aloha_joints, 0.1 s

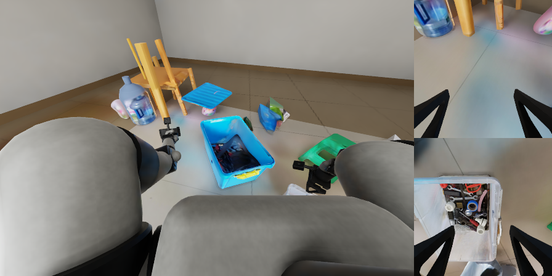R joints -7 100 -36 -119 25 37 -33, 303 -446 270, -4 -3 -100, 78 -62 -1, 76. L joints -26 -3 28 -40 -11 5 -4, 703 336 270, 85 22 -49, 23 -97 -3, 89. Torso joints 112. Base. Camera 63 59 848, 70 1 -71, 1 -100 -1
[-0.460, -0.058, 0.483, -0.706, -0.198, 0.088, -0.072, 0.99, -0.118, 1.742, -0.628, -2.079, 0.432, 0.642, -0.582, 0.84, 0.112, 0.000, 0.000, 0.000]

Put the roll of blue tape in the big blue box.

[-0.466, -0.058, 0.484, -0.706, -0.188, 0.088, -0.072, 0.99, -0.119, 1.812, -0.688, -2.085, 0.461, 0.573, -0.534, 0.79, 0.094, 0.000, 0.000, 0.000]
